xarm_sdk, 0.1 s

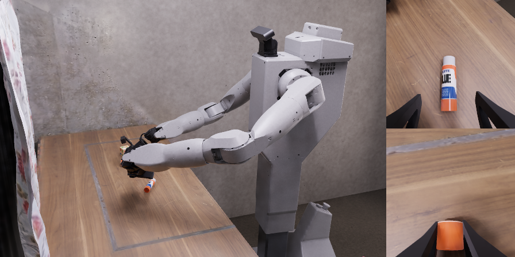R 756 -235 23, 76 -5 -64, -6 -100 0, 26. L 659 65 92, -31 -69 -65, -91 41 1, 59. Base. Camera 757 1629 875, -18 -92 -34, -98 20 0
right.set_servo_cartesian([755.6, -235.1, 22.6, 179.6, -49.9, -3.0])
right.set_gripper_position(247)
left.set_servo_cartesian([658.7, 64.7, 92.1, 179.4, -49.5, -113.6])
left.set_gripper_position(556)
base.move(0.0, 0.0, 0.0)

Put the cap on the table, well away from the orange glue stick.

right.set_servo_cartesian([758.1, -236.0, 18.4, 179.6, -50.0, -4.0])
right.set_gripper_position(0)
left.set_servo_cartesian([658.8, 64.7, 92.3, 179.4, -49.5, -113.6])
left.set_gripper_position(566)
